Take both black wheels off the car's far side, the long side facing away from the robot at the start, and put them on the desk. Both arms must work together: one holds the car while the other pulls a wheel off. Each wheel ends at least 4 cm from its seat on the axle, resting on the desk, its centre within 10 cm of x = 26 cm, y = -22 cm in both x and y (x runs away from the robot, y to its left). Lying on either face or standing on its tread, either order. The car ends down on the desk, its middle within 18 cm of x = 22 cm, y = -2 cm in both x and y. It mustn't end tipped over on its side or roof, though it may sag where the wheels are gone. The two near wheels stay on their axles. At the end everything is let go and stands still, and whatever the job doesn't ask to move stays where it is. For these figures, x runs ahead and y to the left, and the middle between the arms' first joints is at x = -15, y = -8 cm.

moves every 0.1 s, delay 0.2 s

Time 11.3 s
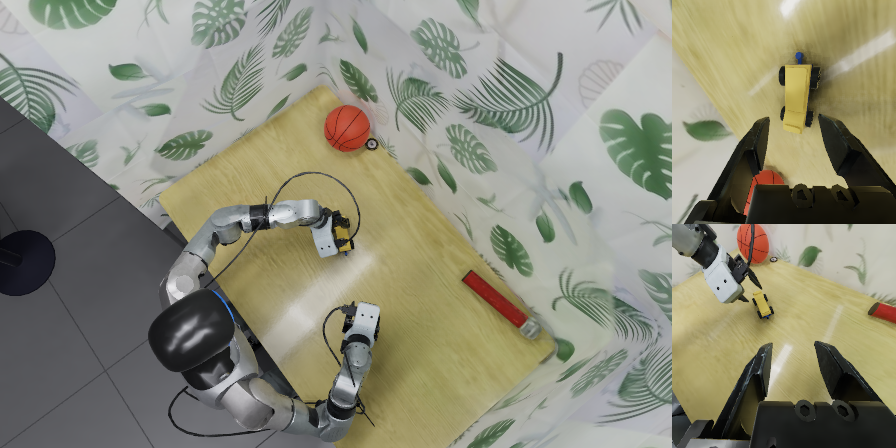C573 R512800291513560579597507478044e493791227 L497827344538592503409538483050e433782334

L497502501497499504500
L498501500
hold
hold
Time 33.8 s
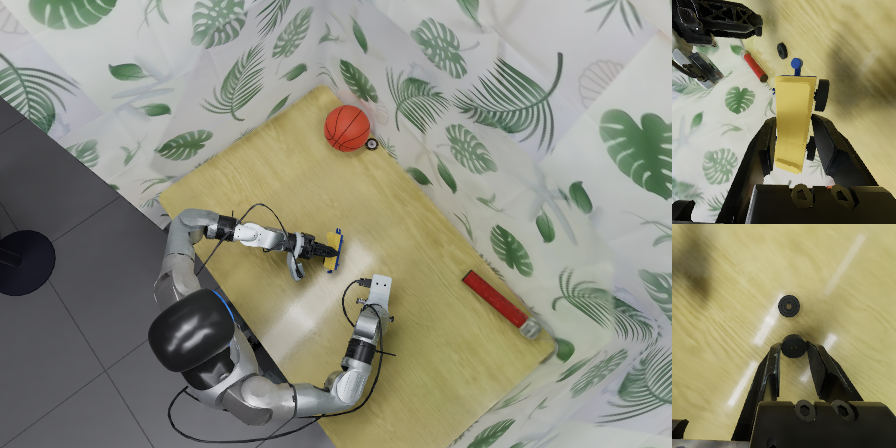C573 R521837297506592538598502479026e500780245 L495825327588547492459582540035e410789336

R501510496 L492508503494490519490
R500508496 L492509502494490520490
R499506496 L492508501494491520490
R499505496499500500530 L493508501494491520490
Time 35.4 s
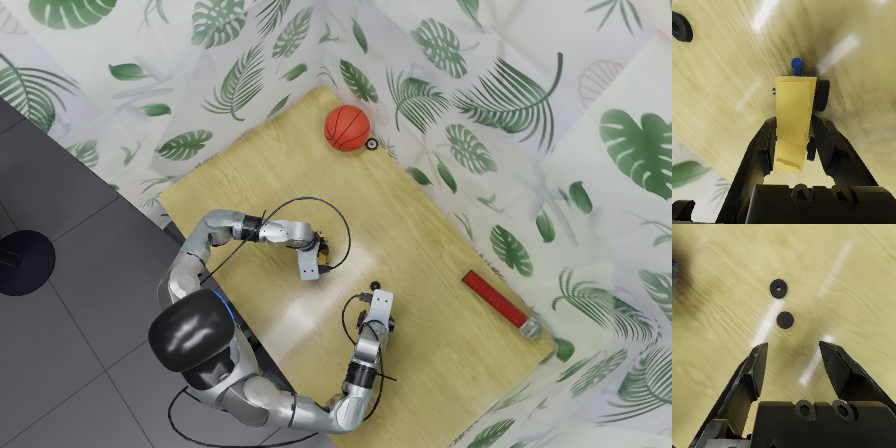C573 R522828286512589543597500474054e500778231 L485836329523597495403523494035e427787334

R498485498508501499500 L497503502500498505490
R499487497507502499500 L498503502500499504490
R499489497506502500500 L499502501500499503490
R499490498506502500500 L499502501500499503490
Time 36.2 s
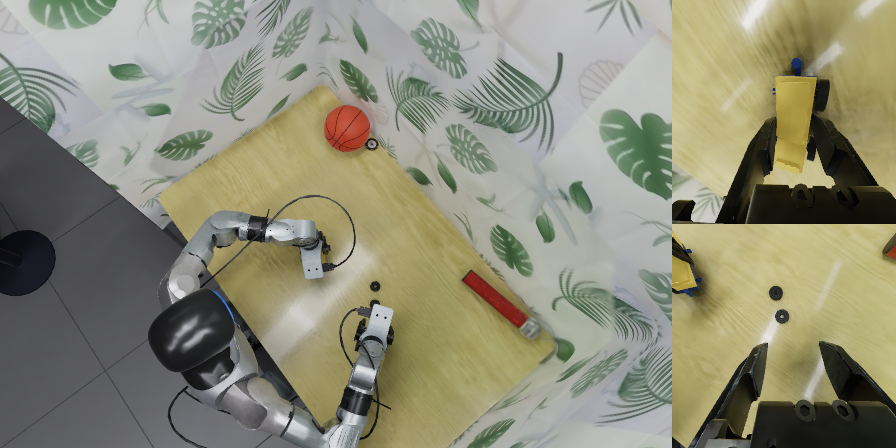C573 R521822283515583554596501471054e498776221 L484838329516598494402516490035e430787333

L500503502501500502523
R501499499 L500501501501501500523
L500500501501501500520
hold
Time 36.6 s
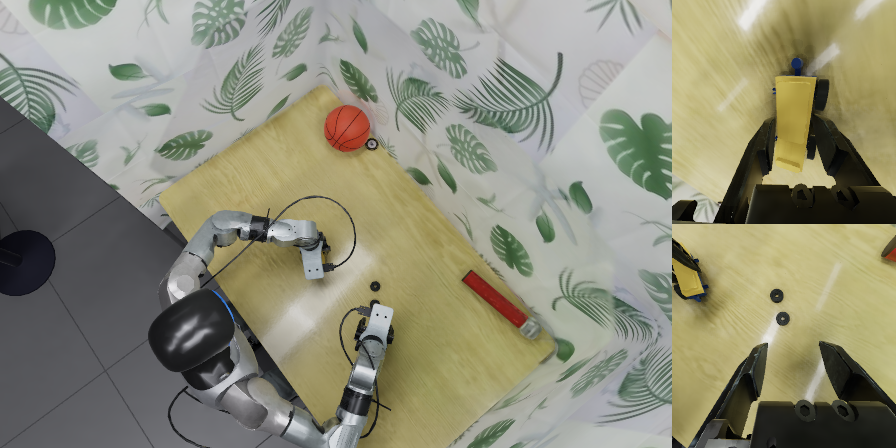C573 R521821283515582555596501471054e498777221 L484840329514599493402514489053e431786333

hold
hold
hold
hold
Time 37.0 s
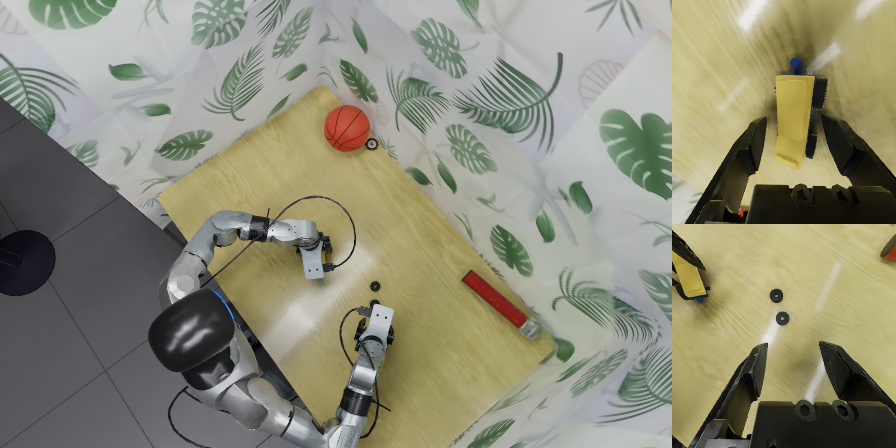C573 R521821283515582555596501471054e498777221 L484840329514599494402514489056e430786334

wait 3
L499490501
L497481502
L494469501503499496500
L491462500505499492500
L490462499508500488500
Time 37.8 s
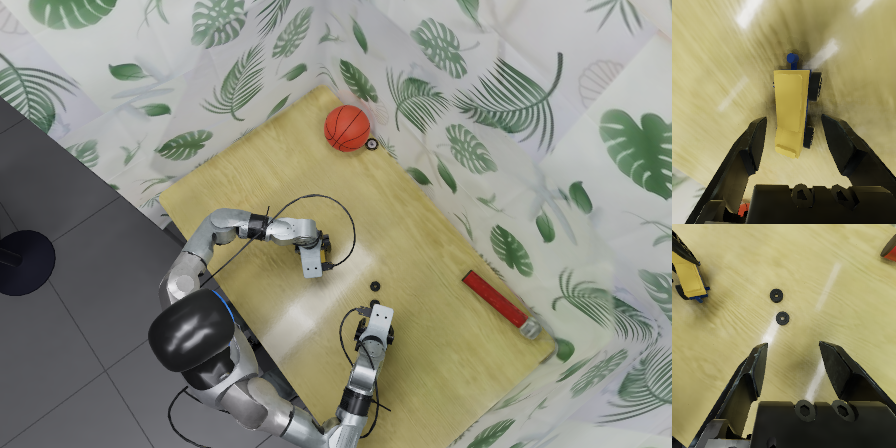C573 R521821283515582555596501471054e498777221 L483835330515599496402514490056e428783335

L491467499509500486500
L492476499508500487500
L494481499507500489500e483489505
L498488499504500493500e491491503
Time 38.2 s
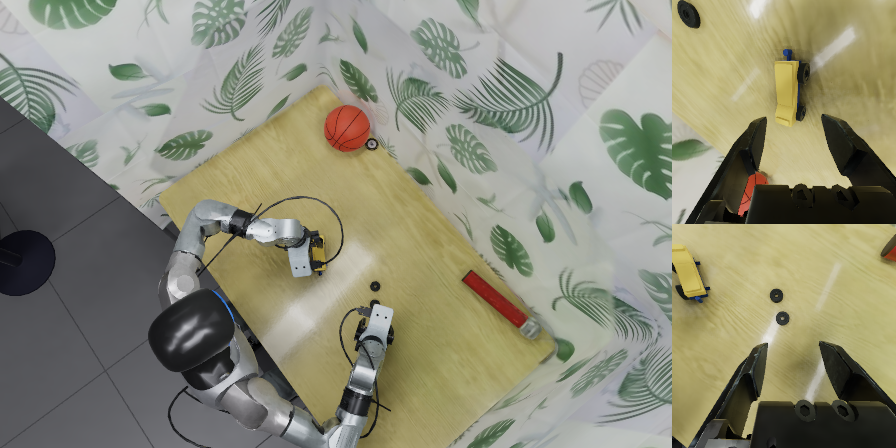C573 R521821283515582555596501471054e498777221 L478824331527596505404527492056e421780338

L499496499502500497500
L499502497
hold
hold
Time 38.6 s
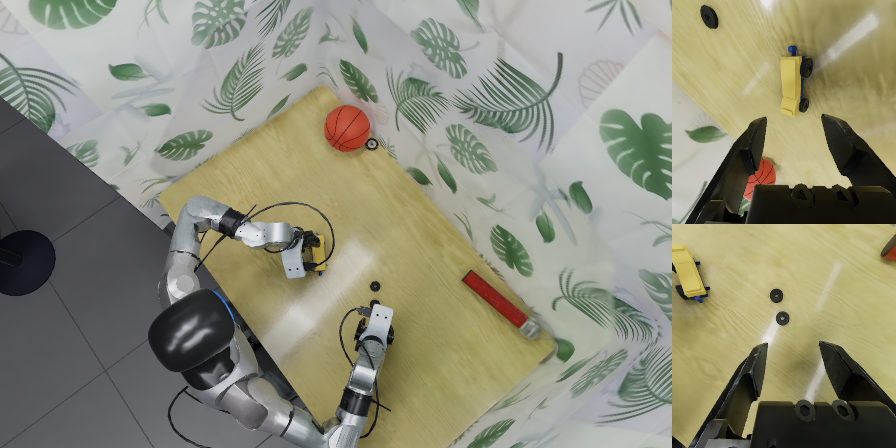C573 R521821283515582555596501471054e498777221 L478821331533594510406533494056e418777339

hold
hold
hold
hold
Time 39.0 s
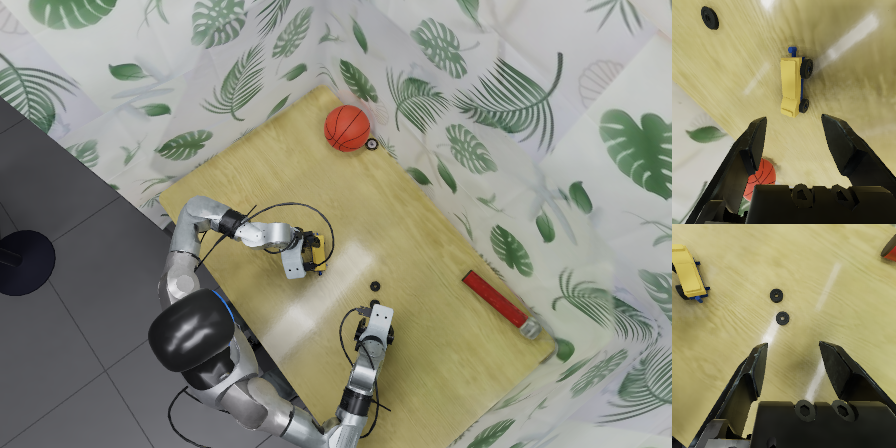C573 R521821283515582555596501471054e498777221 L478821330533594509406534494056e418777339

hold
hold
hold
hold
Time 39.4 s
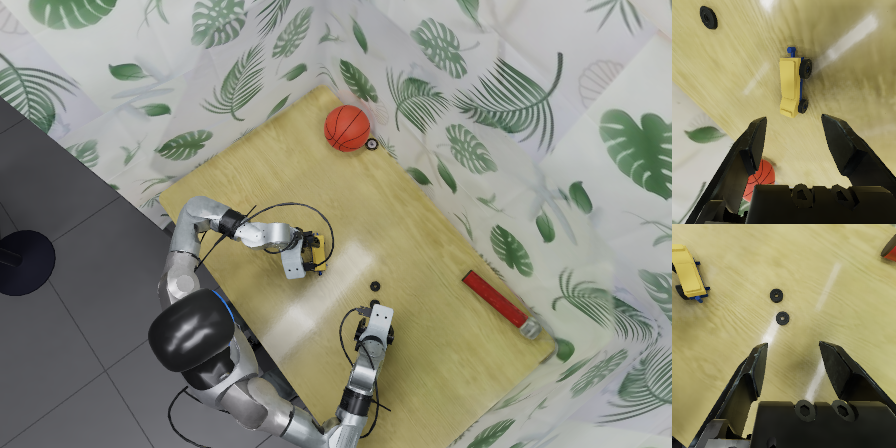C573 R521821283515582555596501471054e498777221 L478821330533594509406533494056e418778339

hold
hold
hold
hold
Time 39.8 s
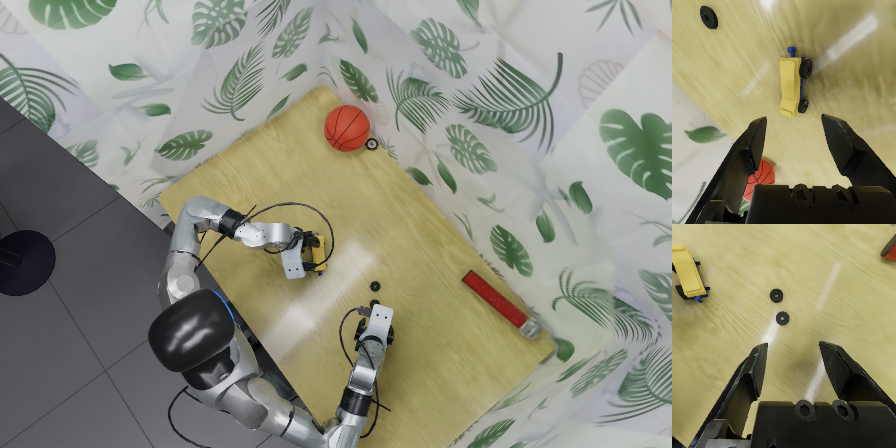C573 R521821283515582555596501471054e498777221 L478821330533594509406533494056e418778339

done
